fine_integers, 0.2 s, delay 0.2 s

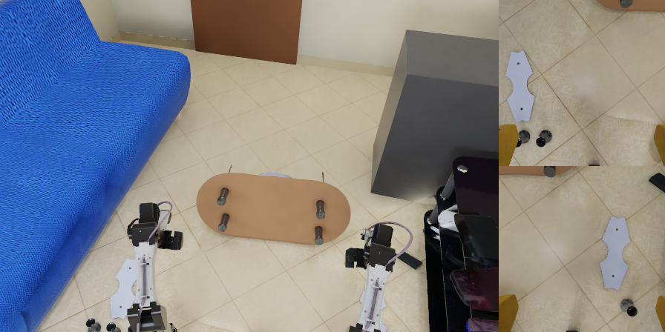R 274 -355 486, 49 -1 -87, 0 -100 1, 94. L 274 355 495, 50 0 -86, 1 -100 1, 94. Camera -531 -46 1697, 71 8 -70, 12 -99 0
27407,-35529,48597,30320,113,7863,9400,27415,35526,49458,30290,195,8198,9400

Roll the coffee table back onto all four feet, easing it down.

30829,-34277,46576,30117,28,8587,9400,31008,34060,47458,30105,138,8900,8894
